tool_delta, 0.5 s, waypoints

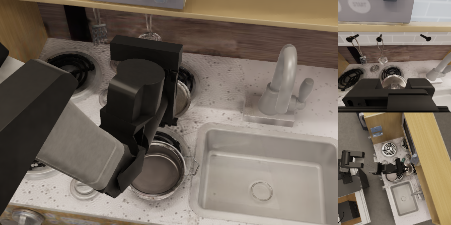R -12 550 445, 23 32 92, 97 -2 -23, 17. Camera 645, 0 80 59, 100 0 0

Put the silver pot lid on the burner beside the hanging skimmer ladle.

R478489582500498502494
